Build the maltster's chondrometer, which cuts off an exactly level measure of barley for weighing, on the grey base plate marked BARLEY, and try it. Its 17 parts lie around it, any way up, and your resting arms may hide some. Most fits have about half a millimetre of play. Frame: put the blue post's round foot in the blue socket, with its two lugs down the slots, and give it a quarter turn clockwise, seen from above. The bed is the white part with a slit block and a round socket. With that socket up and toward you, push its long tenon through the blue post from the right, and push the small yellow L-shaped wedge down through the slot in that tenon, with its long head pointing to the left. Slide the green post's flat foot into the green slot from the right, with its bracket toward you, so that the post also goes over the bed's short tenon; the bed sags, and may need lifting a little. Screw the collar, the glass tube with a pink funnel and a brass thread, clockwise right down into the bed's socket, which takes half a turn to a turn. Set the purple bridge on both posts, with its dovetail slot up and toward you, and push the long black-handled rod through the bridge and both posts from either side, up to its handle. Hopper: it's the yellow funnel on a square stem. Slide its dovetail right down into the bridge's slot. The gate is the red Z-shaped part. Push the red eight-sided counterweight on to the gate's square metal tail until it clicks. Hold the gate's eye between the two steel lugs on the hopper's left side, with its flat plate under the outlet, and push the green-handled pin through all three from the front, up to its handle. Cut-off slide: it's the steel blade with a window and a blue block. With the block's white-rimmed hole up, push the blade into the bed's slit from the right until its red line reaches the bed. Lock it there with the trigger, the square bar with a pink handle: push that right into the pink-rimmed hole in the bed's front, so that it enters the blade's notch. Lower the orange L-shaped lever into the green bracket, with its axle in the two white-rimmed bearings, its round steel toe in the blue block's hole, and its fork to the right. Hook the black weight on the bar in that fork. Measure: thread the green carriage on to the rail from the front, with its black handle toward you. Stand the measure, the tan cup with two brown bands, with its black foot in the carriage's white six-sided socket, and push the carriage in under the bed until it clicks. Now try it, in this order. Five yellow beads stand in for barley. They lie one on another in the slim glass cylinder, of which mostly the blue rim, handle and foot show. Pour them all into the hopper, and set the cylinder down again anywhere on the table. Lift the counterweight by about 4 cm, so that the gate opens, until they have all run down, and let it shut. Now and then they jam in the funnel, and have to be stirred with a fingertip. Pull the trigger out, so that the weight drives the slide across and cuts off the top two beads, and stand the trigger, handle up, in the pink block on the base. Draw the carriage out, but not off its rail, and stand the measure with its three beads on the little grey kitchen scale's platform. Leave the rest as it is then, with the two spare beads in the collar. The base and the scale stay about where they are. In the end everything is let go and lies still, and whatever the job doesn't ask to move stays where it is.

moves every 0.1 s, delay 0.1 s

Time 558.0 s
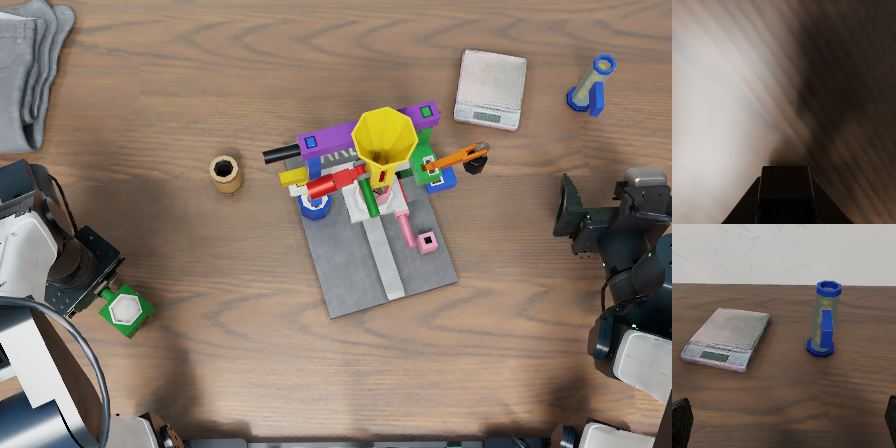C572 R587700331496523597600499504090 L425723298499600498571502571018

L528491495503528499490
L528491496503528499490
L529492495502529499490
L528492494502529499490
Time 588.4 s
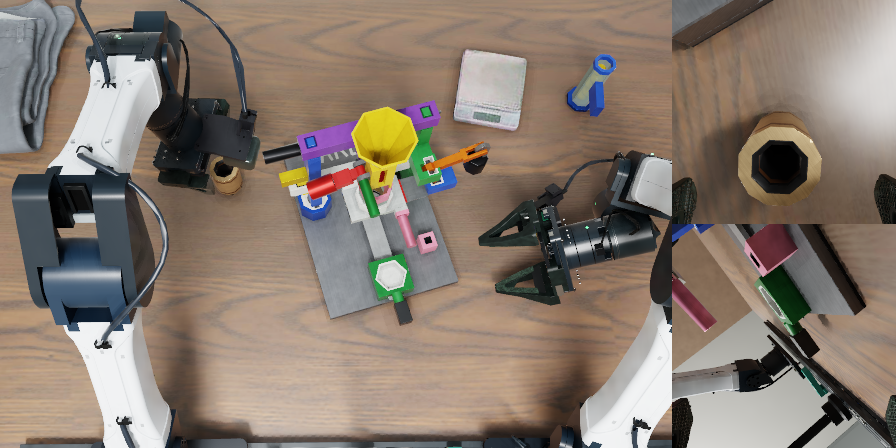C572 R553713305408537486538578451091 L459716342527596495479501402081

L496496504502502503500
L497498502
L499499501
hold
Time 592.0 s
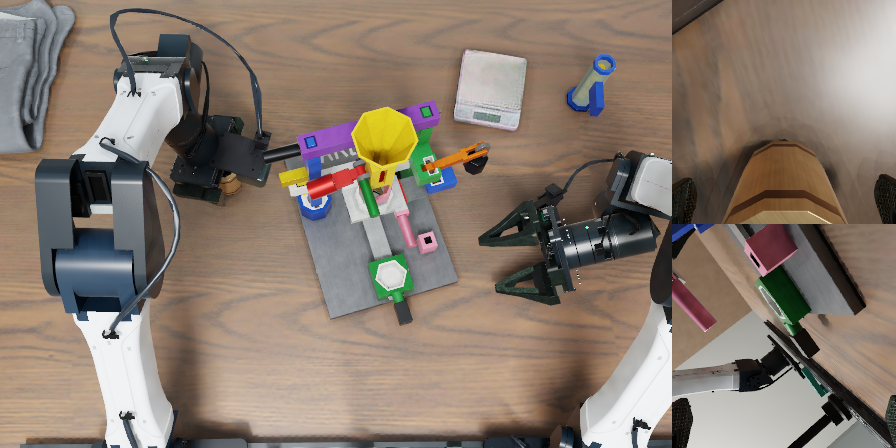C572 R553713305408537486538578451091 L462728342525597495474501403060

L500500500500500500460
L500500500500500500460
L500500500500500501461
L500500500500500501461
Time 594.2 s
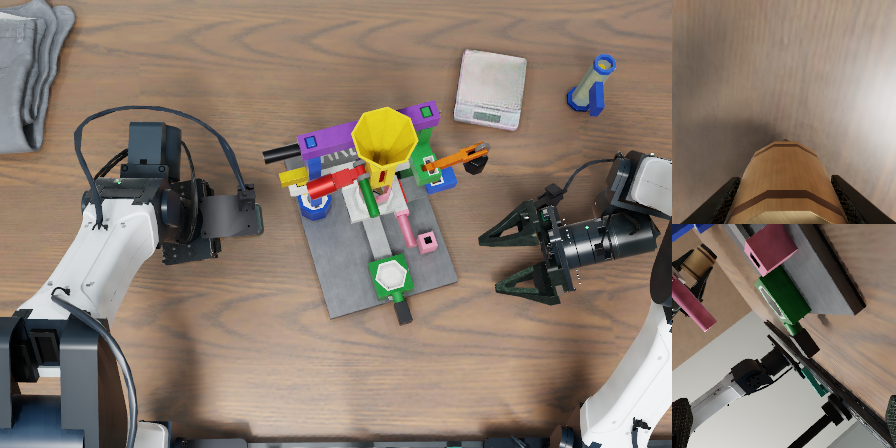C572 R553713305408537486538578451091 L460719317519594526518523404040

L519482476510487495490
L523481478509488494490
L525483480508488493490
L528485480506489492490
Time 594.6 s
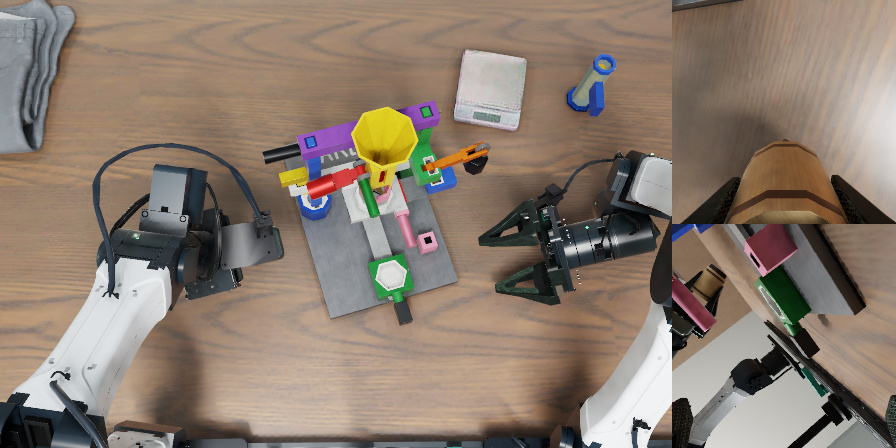C572 R553713305408537486538578451091 L470716307523592533526527407040

L530486483504489491490
L532487486503489491490
L533488488502490491490
L535489491500488491490
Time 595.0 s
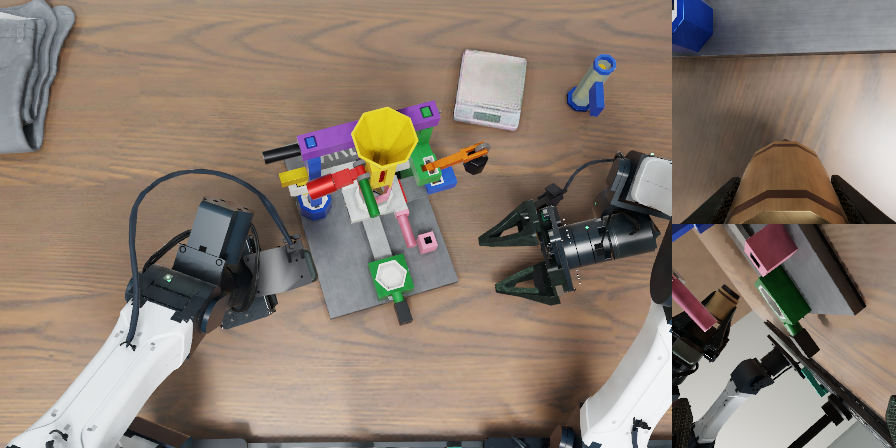C572 R553713305408537486538578451091 L481716300528590534531525408040

L536489495498487492490
L536489498497486492490
L538488505495484494490
L543482513496482494490
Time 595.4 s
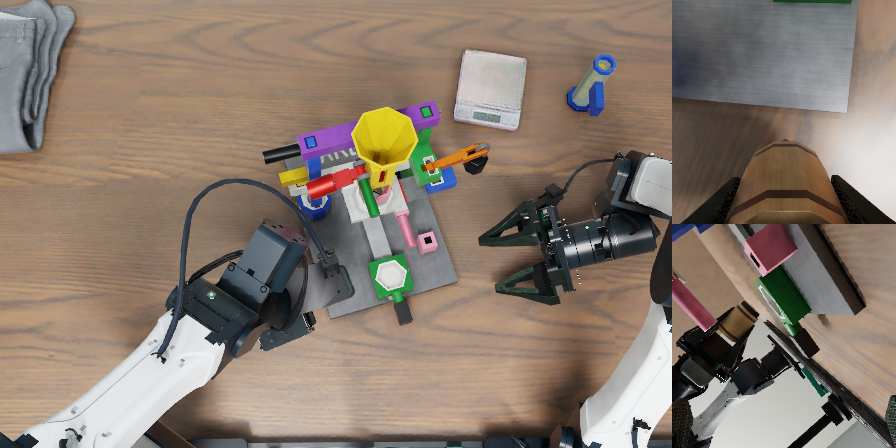C572 R553713305408537486538578451091 L492718294529592527539515409040

L541480517497483494490
L539481518495481496490
L540481520494479498490
L535480521497482498490
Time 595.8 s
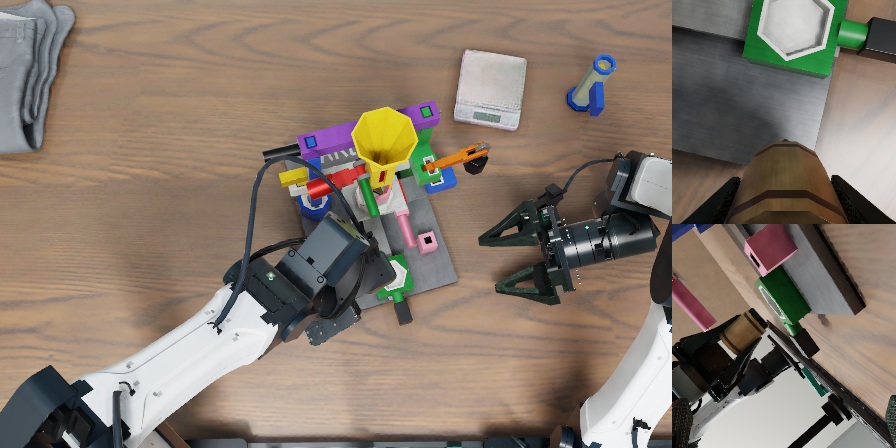C572 R553713305408537486539578451091 L505717295526594521551505414040

L533478523499482498490
L529477522499483500490
L528478522499485500490
L525480521501487499490
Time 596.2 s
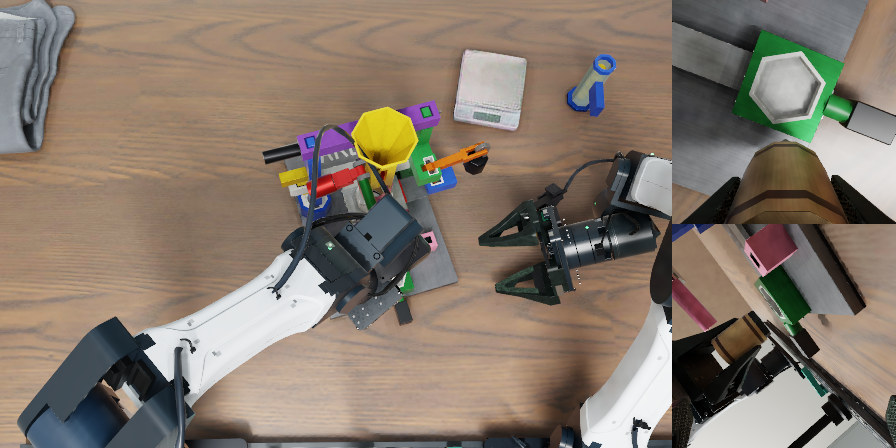C572 R553713305408537486539578451091 L515715298520597517563500423040

L521482520502489499490
L518484517502491499490
L513488516503493499490
L510491514504495499490
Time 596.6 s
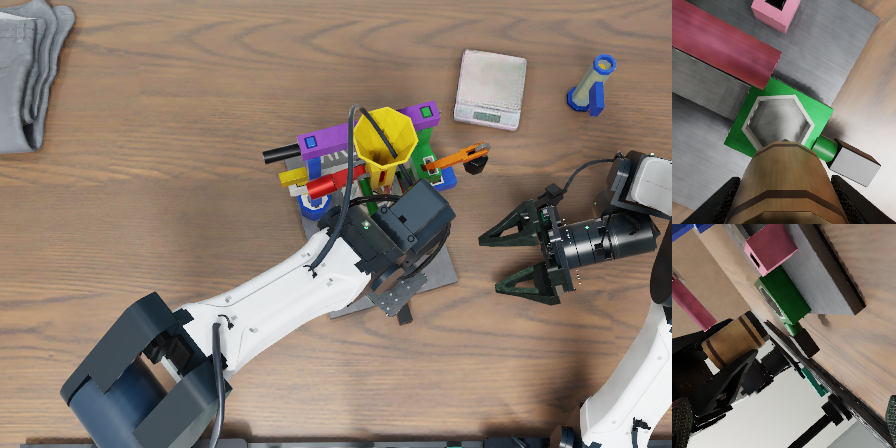C572 R553713305408537486539578451091 L520714300517597515570499428040

L508492513504496499490
L507493512505497499490
L507492513506498498490
L507493513506499497490
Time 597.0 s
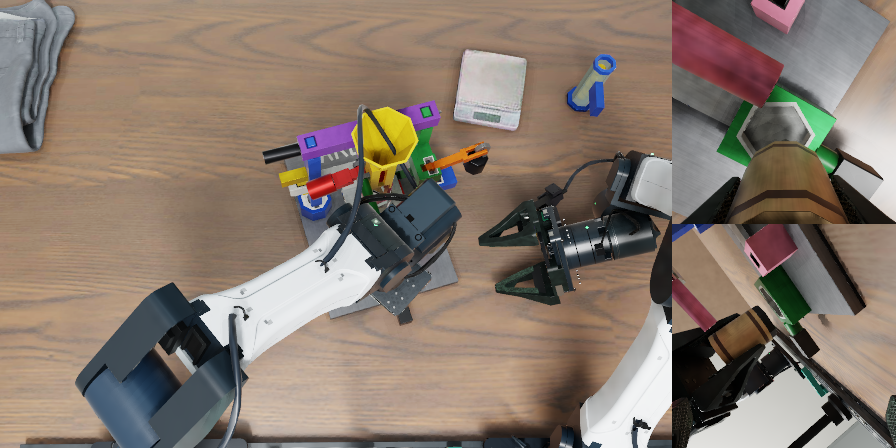C572 R553713305408537486539578451091 L520717301515598514572499430040

L505493512505499498490
L502493509504499499490
L501493508504499500490
L502491509504499499490
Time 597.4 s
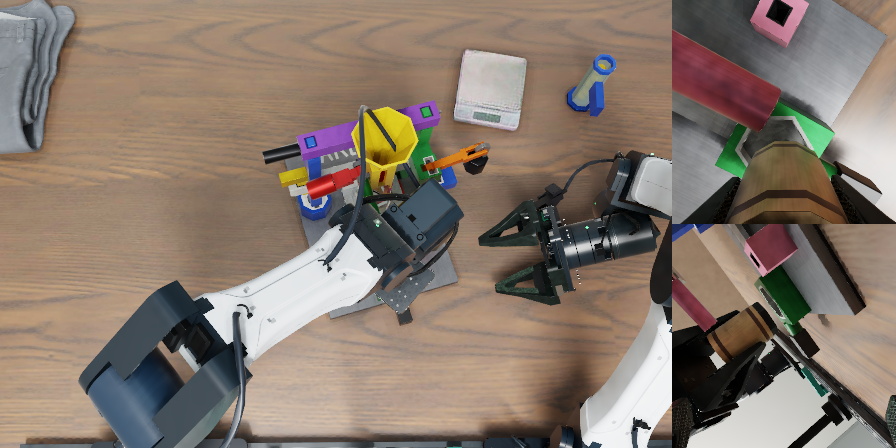C572 R553713305408537486539578451091 L521717301516597515572499430040

L502491509504499499490
L502491509504499499490
L502492508504499499490
L502492508504500499490
L503492507503500499490
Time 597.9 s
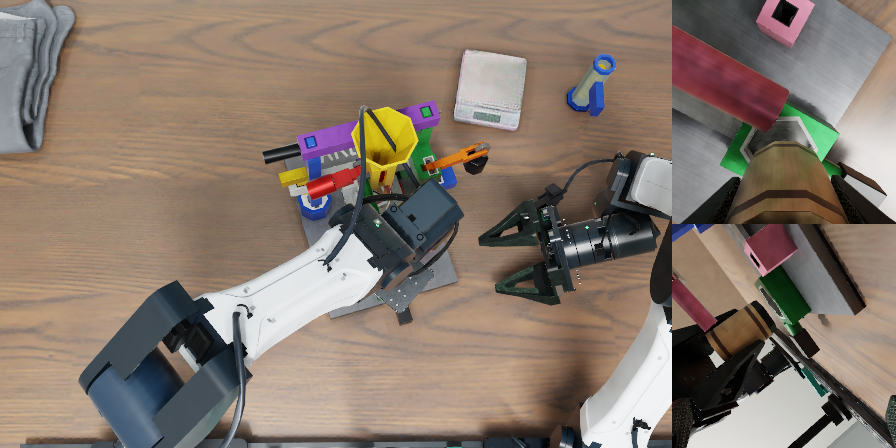C572 R553713305408537486539578451091 L521717302515597517572501431040

L503492505
L502494503
L500497501
L500498500
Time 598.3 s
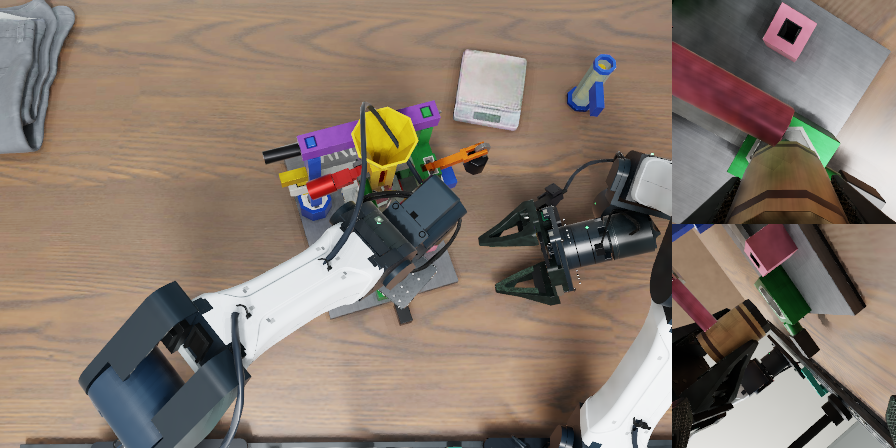C572 R553713305408537486539578451091 L522716304516597519572501431040

L500498500
L500498500
L500498500
L500498500
L500498500
L500498500
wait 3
L500500500502492499490
L500502501503485500490
L498504501503478500490
L498508499503475500490
L497509499503473500490
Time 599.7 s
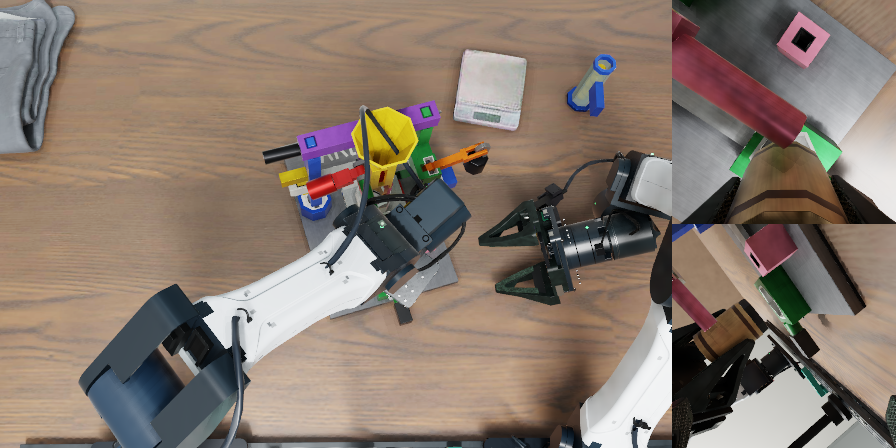C572 R553713305408537486539578451091 L522715304514596524581503442040

L495511498502471501490
L494514498501472501490
L494515498500473501490
L494517498499479502490
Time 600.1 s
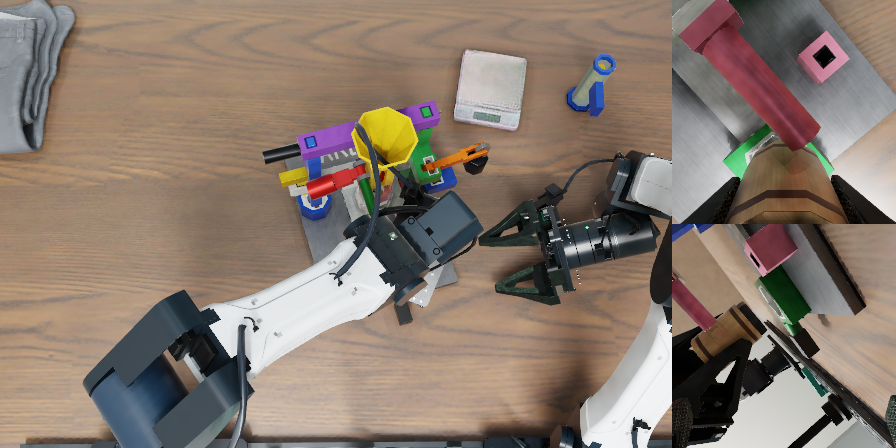C572 R553713305408537486539578451091 L523714304510595530593501464040

L494518498499485503490
L495518499499491503490
L496516498499494504490
L496516498498496504490
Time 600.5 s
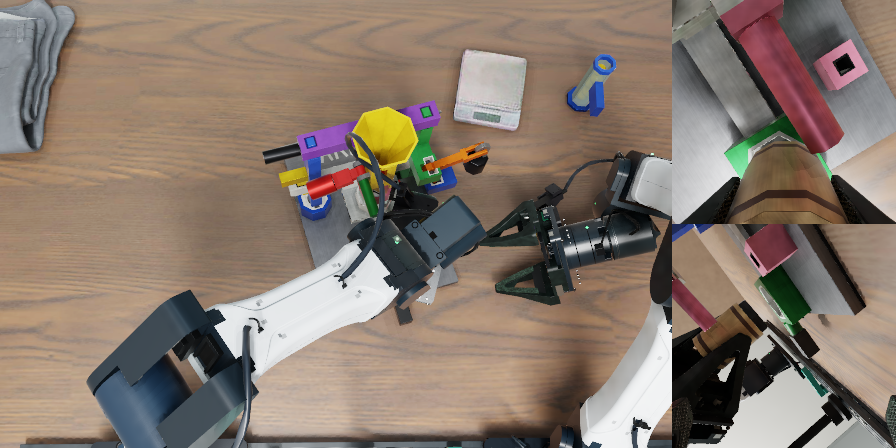C572 R553713305408537486539578451091 L522715304508595531597500474040

L496516498498497504490
L496515498498498504490
L497512498499499503490
L498507498
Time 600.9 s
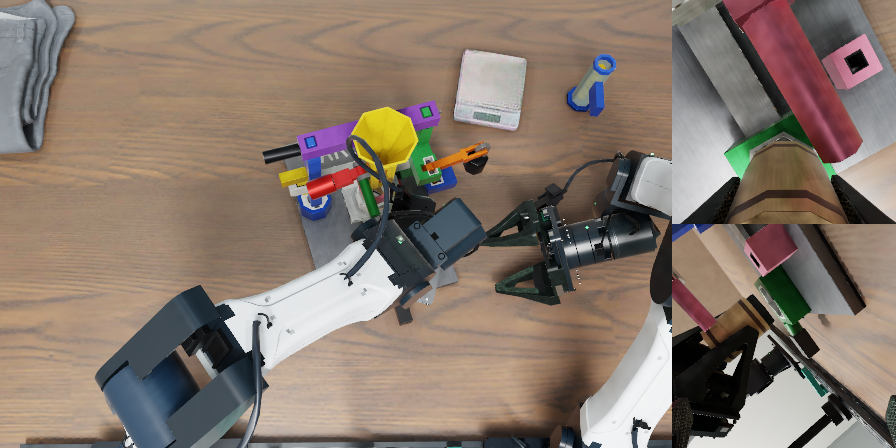C572 R553713305408537486539578451091 L522718304505595530597502476040

L498504498
L498504499
L498504499
L498504499
